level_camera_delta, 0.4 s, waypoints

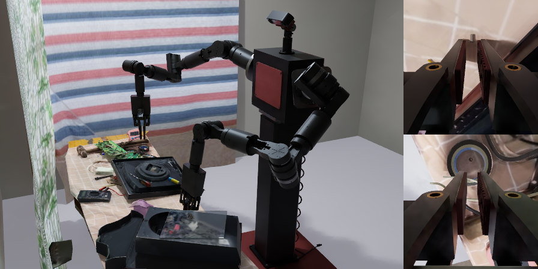R -307 791 2141, 1 100 0, -100 1 0, 10. L -57 872 1445, -14 99 -2, 58 6 -81, 12. Camera 867, 0 34 94, 100 0 0

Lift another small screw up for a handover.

R500500500500500500502 L506495506505482496503
